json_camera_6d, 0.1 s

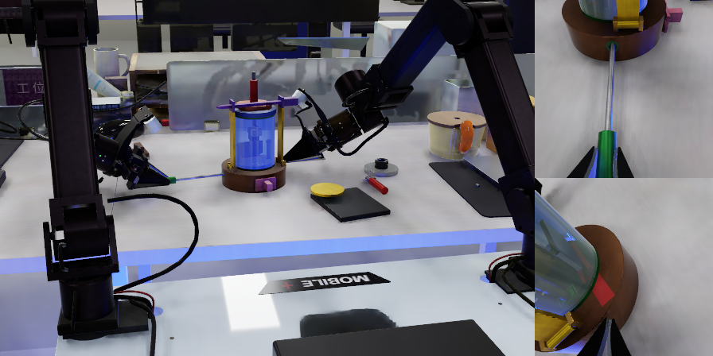R 40 -37 1264, -87 47 16, 23 10 97, 0. L -185 3 1176, 80 37 47, 36 34 -87, 11. Camera 437, 1 -94 -35
{"right": {"position": [0.040, -0.037, 1.264], "rotation": [-0.437, -0.877, 0.199, 0.233, 0.103, 0.967], "gripper": 0.000}, "left": {"position": [-0.185, 0.003, 1.176], "rotation": [0.482, -0.866, -0.135, 0.359, 0.335, -0.871], "gripper": 0.011}}

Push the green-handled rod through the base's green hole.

{"right": {"position": [0.040, -0.037, 1.264], "rotation": [-0.436, -0.877, 0.200, 0.233, 0.104, 0.967], "gripper": 0.000}, "left": {"position": [-0.178, 0.002, 1.179], "rotation": [0.479, -0.867, -0.138, 0.357, 0.336, -0.872], "gripper": 0.000}}
